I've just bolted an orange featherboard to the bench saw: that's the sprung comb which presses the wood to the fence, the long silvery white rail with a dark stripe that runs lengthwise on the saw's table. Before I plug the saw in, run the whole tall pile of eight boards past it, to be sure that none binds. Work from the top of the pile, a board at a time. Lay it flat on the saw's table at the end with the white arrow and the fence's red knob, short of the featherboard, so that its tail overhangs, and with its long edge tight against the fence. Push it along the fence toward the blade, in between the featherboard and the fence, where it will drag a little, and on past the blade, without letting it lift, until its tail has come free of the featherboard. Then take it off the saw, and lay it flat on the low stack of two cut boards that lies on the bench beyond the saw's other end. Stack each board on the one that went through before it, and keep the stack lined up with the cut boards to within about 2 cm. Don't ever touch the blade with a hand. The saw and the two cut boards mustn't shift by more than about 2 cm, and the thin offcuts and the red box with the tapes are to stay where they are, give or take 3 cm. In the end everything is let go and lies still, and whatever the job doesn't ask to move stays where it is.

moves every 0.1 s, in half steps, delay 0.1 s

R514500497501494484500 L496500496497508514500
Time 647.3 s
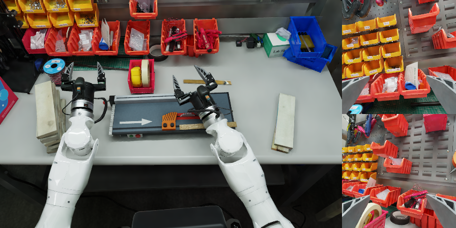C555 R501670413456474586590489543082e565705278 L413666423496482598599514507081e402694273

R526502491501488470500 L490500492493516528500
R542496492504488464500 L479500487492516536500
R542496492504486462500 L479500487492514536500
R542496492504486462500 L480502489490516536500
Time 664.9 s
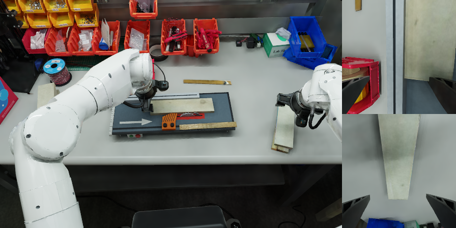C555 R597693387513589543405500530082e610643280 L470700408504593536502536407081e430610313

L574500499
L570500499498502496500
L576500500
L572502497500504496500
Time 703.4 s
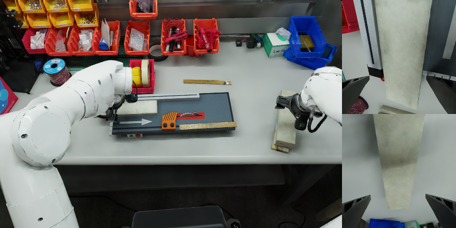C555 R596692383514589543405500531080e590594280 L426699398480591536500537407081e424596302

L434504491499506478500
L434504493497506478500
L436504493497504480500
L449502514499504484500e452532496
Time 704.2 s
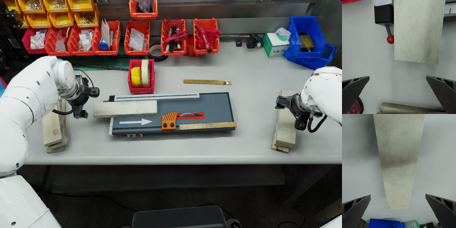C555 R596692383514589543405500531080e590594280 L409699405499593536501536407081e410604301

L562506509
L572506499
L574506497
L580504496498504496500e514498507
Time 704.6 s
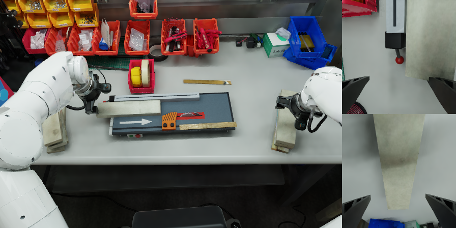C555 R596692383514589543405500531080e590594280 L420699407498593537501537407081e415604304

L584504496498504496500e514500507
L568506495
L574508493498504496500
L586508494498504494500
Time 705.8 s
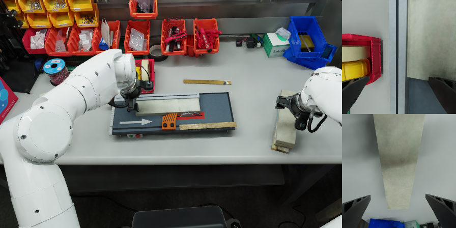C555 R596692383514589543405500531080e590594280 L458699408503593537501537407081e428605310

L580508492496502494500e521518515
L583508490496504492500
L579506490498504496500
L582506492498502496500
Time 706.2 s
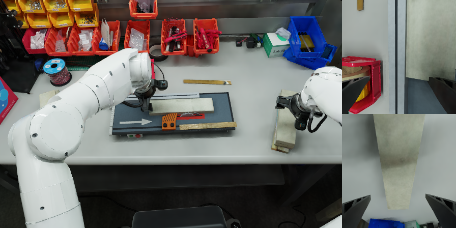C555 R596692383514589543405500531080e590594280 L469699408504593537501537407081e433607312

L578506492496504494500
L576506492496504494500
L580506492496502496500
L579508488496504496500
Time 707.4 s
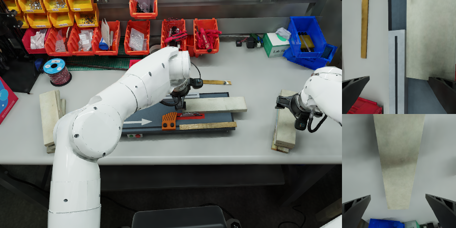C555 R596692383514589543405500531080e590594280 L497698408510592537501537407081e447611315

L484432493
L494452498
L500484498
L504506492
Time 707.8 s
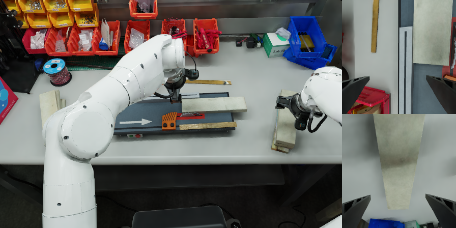C555 R596692383514589543405500531080e590594280 L494689408510592537501537407081e446608314

L504506492
L504504492
L504504492
L504504494
L504502496
L502502496
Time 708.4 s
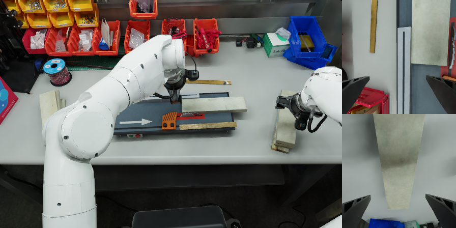C555 R596692383514589543405500531080e590594280 L495689407510593536501536407081e446608314

hold
hold
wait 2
R482498505500484500500 L478498497500506504500
R461498510500468498500 L456498494500512506500
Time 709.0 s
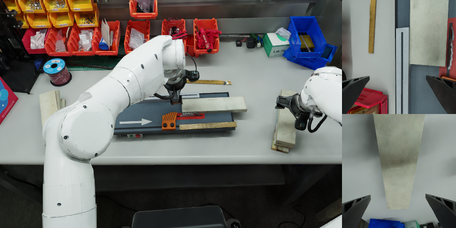C555 R595692384513589543404501527080e591594279 L494689406510593536498536407081e444607313

R453496514502466500500 L434498493500514510500
R453498512502468502500 L426498489499516512500
R464500508500476502500 L438498489500514510500
R466500508500476502500 L438498489500514510500
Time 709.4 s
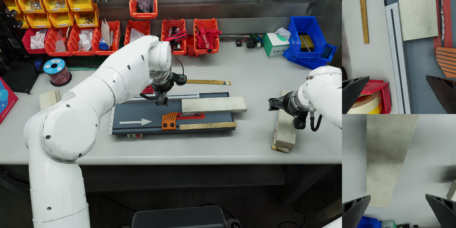C555 R587692386503589545400502504080e592595279 L481689405508594535486535408081e438603311

R463498510502472502500 L432498489499516512500
R468498509502476502500 L436498491500514510500
R468498509500476502500 L436498489500514510500e457494486
R463498510500472500500 L431500487500516510500e453494484
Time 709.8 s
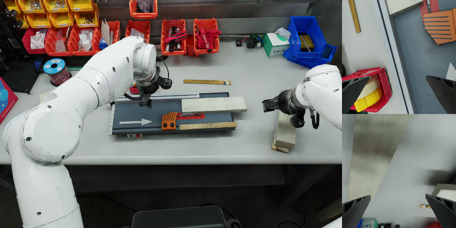C555 R580691387494589546401502484080e593597280 L468688403504594534472534410081e431601308

R468498509500476500500 L442498489500514506500
R468500509500476502500 L438498489502514510500
R463498510502472502500 L430498489501516512500
R467498511502476500500 L438498489500514510500
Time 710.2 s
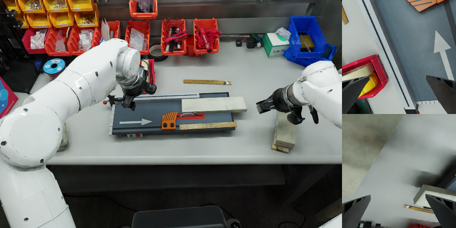C555 R573691389486589544406502465080e593598283 L456688400502594534460532414081e423599304

R468498509500476500500 L438498489500514510500
R463498510500470500500 L432498489500518510500
R469498511500476500500 L436498491500514508500e463502482
R469498511500476500500 L436498491500512510500
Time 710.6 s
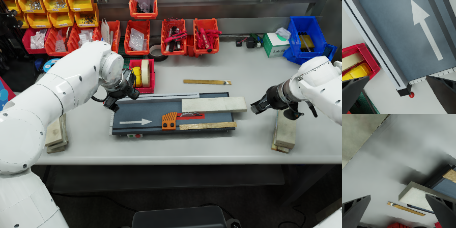C555 R567691390478589541414502449080e591599286 L442688399499594534448528419081e417598301

R463498510502470500500 L437500487500516510500
R468500509502476500500 L440500489500514510500
R468500509500476500500 L436500489500514510500
R463498510500470500500 L432498489502518510500
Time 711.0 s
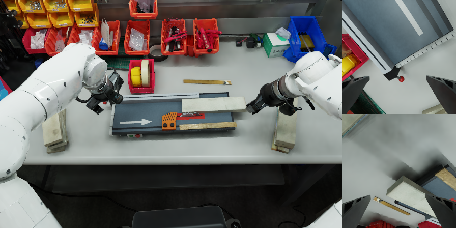C555 R559691392470588535428503431080e588599292 L429688396496594534435523427081e410598296

R469498511500476500500 L436498489502514508500
R470500509500476498500 L438500489500514508500
R464500508500470498500 L434500489500516510500e465512480
R467500511500474500500 L438500489500512510500e467514482
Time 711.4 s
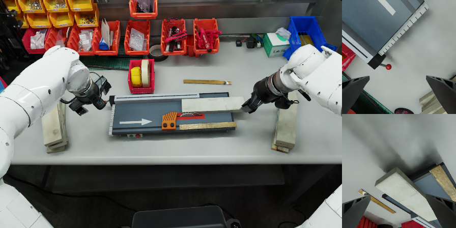C555 R553690393465589530441504419080e584600297 L417687394493594534427519434081e405599293

R467502511500476500500 L442500489500514508500
R463502510502472500500 L436498489500518510500
R468500509502474500500 L438500489500512508500
R470502509500476500500 L438498491502512508500
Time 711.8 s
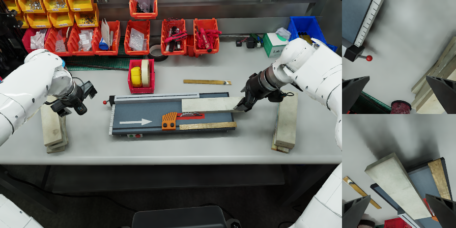C555 R546690395460588523457504410080e579603303 L405688392491593535419514443081e399601289

R463500510500472498500 L432498491502516510500
R468502509500474498500 L438500489500514508500
R468502509500476500500 L440500491500514508500
R470502509500476500500 L440498491502514510500
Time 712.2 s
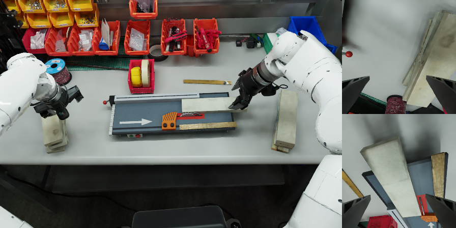C555 R540690396457589515475505403080e574607309 L392687390489592536412508453081e395602285

R472502509500478500500 L446500492500510508500
R482502507500484500500 L466500494500508504500
R484502505500486500500 L470500497500506504500e484514489
R482502505500486500500 L470502495500506504500
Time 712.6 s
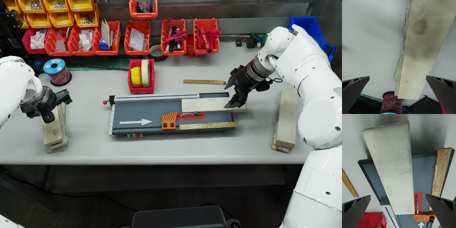C555 R536690397455589509488505401080e569611314 L384687389487592537409503459081e392604283

R482502505502488500500 L476502497500506504500
R486502503502490500500 L482502497
R490500502500492500500 L484500497500504502500
R490500502500492500500 L484502497
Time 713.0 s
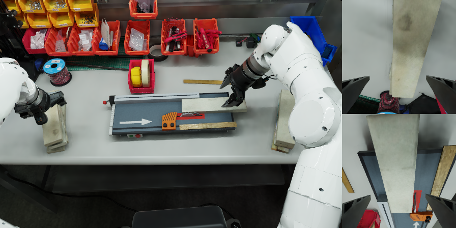C555 R533690398455589507496505400080e566614316 L379687388486592538407501463081e390606281

R490500504500492500500 L486502497500504502500
R488500503500492500500 L484500499
R490502502 L488500499502502502500e506490498
R494500500 L494500500e506488498
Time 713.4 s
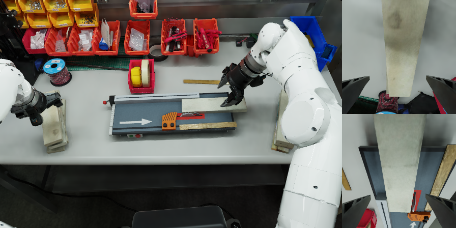C555 R532690399455589505500506400080e564616318 L377687388487591539407501464081e389607281

L496498498
hold
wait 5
R492518500 L496518506500502500500
R484536499 L491534514
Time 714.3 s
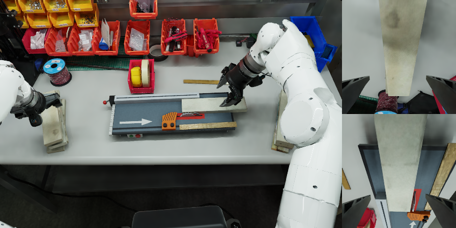C555 R531691399454589505500506400080e564617318 L376688389485591539406500465081e390607282

R480552495 L491554516498502498500
R482558495 L491560516498504498500
R492550496 L496550508
R498538496 L498538502
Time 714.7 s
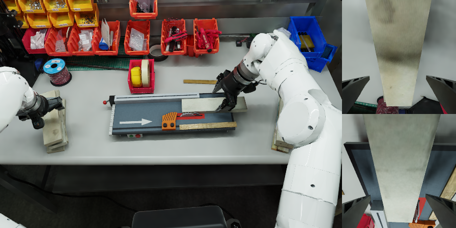C555 R527702398454589505501506400080e564619319 L375698391487591539405500467081e390610285

R502522500 L502522500e508498508
R502514498 L500514498e508494506
R502506500500500498460 L498506498500500502460
R502504500500498498460 L500502500500500500460
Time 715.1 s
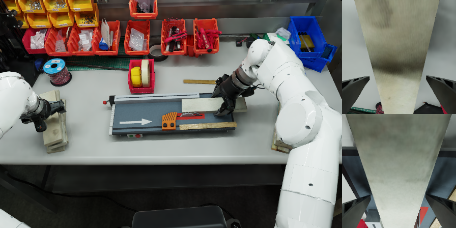C555 R527704398454589505501505400067e563620320 L374701391486591539406500467067e390610286

R504502500500500500460 L502500500500500500460
R504502500498500500460 L502500500500500500460
R504502500498500500460 L502500500500500500460
R502502500500500500460 L502500500500500498460
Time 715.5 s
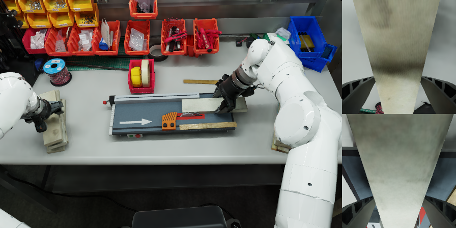C555 R527704398454589504501505400061e563620320 L374701391486591539405500467060e391610286

hold
hold
R504484500 L500488500
R504466500 L500474500
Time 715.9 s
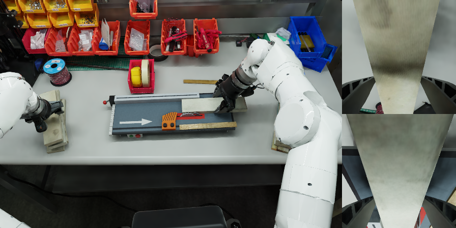C555 R528703398454589503502504400061e563619319 L375700391487592538405500468060e391609286

R502436506 L498458502
R498416506 L498450504
R496432508 L498466504
R496456506 L498486504e512486505
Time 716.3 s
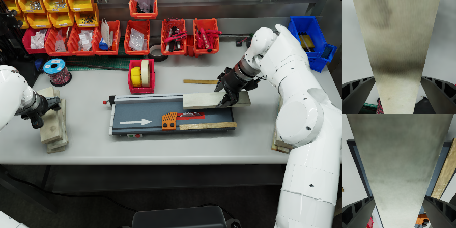C555 R528691398455589503501504400061e563617319 L375693391487591539405500467060e391607285

R496472502 Le514486507
R496476504 L496498502
R494478504
R494478504
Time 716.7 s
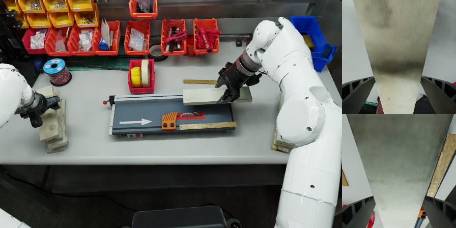C555 R528688398455589503501504400061e562615318 L375693391487591539405500467060e393606286

R494476504
R496478504
R496484504 Le510490504
R496490504 Le510490504
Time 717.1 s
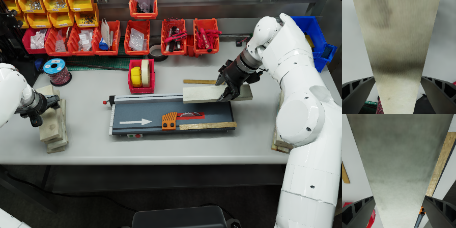C555 R528685398455589503501505400061e562615318 L375693391487591539405501467060e393605286

R494494502 L498496500
R494494502
R494494502
R496494502
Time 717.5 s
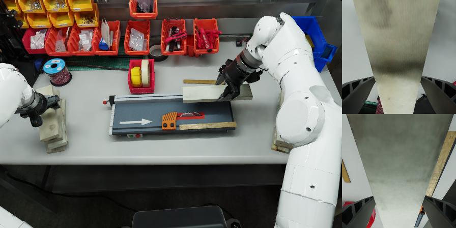C555 R528685398454589504501505400061e562615318 L374693391487591539405500467060e394605286

hold
hold
hold
hold
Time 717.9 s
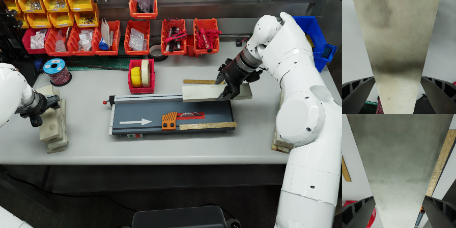C555 R528685399454589505499505400061e564612316 L375693392486591539406501465060e396603287

R518500497500516500490 L526500499500486500490
R538500496500530500490 L554500498500472500490
R555498489498534500490 L574502495498470502490
R553498488498534500490 L572502493498468502490
R533500489498522500490 L550502496498480502490
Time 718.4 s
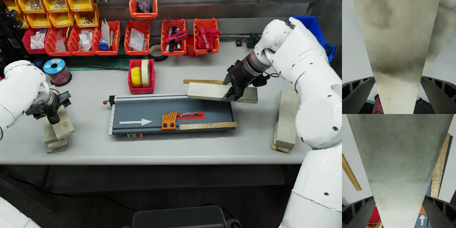C555 R536685398457589515477505403061e570606310 L388693391478591535417501444060e402599290

R533500489500522502490 L550500498498480502490
R542500492500530502490 L560504495498468500490
R537500490498522502490 L554506496498482500490
R532498491498522500490 L552506496498482502490
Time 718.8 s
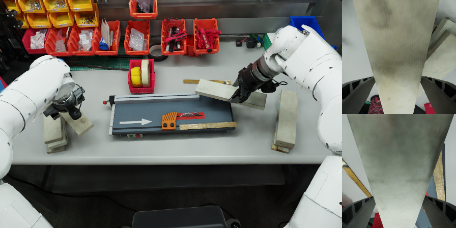C555 R542684396459589521463504407061e575601304 L397692391473591531426501433060e409597294

R540500492500532500490 L560506495498468502490
R534500492500522502490 L556502501498480502490
R533500489498522502490 L550504500500480500490e527508523
R542502492498530502490 L558504495500468500490e535512530
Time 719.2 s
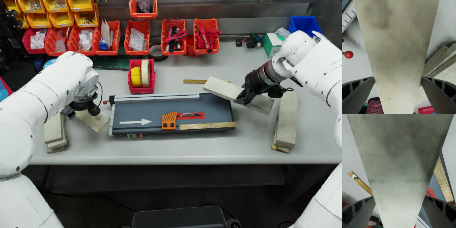C555 R548684396463589528446504416061e579599299 L406692390467591524442500419060e417596299

R532500491500522500490 L556506499498480500490
R532500491500522500490 L554504500498482500490
R538500492500530502490 L560504497500470500490
R534502492500522502490 L552504500500480500490
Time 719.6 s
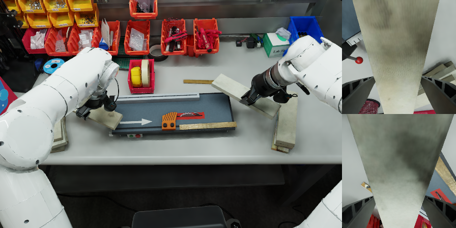C555 R555684395469589535430504429061e583597294 L419692390463591517459501409060e424599304

R532500491498522502490 L550504500498478500490
R540500492498530502490 L558504497498468500490
R532502493500522500490e525506477 L554504500500480500490
R530502491500522500490e525506477 L550508500500478500490
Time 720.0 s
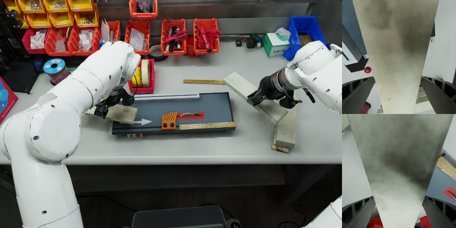C555 R562685393475589539419503441061e587596289 L429693389461591511475500403060e434602310

R536500494500528502490 L560508497500468500490
R528498493500520502490 L554510500498480500490
R532502491500524502490 L544526500498482500490
R542502492500532502490 L546542498500474500490
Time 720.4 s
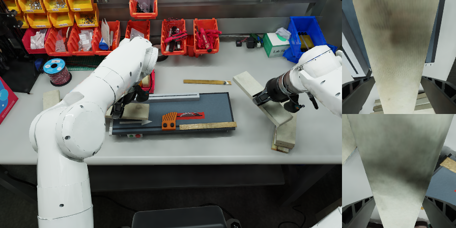C555 R568684392482588543410502457061e590596285 L439694389459591503494501400060e444608314

R530502491498520500490 L536536496498484500490e545532514
R530500493500522500490e494488490 L512534499e526518505
R542502492500532502490e493484486 L490536504
R555504489498536500490 L496534498
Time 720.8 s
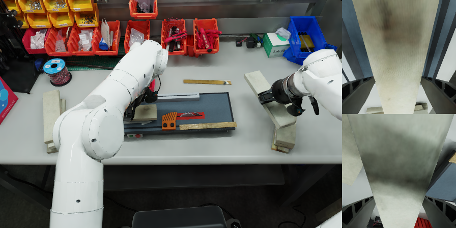C555 R576684391490588546403501476061e590595282 L444701389460591500501501400060e450613316

R553504488498536500490 L500520494
R551510490498536498490 L500508498500500500521
R551516490500536498490 L498506498500500500521
R553528488500536500490 L502496500514500501518
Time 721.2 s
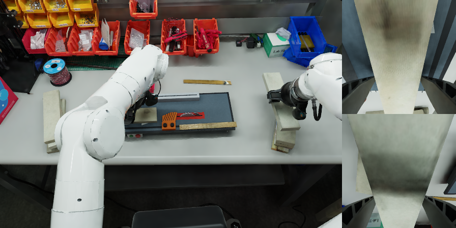C555 R586686389502589546400500503061e589593281 L444704389459591500500500400077e449612315

R553538488498536500490 L504488504528500501500e479434469
R549552488498532500490 L506484502530502499500e476434467
R543564488498530500490 L500484502528500501500
R529550489496520500490 L500492498518500501500
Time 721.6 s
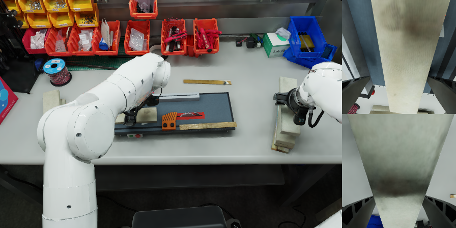C555 R595694388513589545404500528061e589594283 L444701392459589520501523403080e446604312

R512544493496508500490 L503496516514502499500
R508540500 L502498536516500499500
R504532498 L500500538514500499500
R502520498 L501506532510500498500
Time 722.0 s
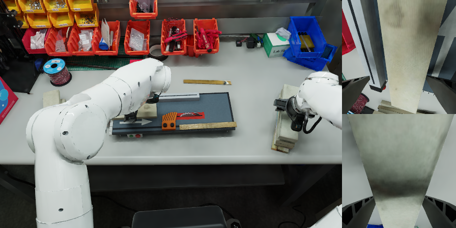C555 R597702387514589543405500531061e589596286 L445699398459586531500534406081e443602310

R500508500500500500521 L499506516
R500504500500500500521 L500506502
R500502500500500500518 L500504502
L500504502
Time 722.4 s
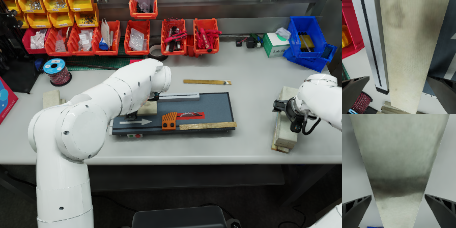C555 R597702387514589543405500531080e589597287 L445699399459585532501536407081e443603311

R500504498 L500504502
hold
hold
R502482498
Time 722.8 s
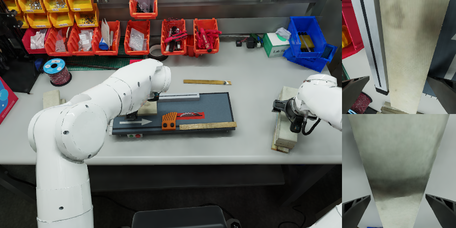C555 R597703387514589543405500531080e589596286 L445700399459585532501536407081e443603311

R500466498
R500466500 Le514496497
R500472496 Le516494497
R500476492 L496496502
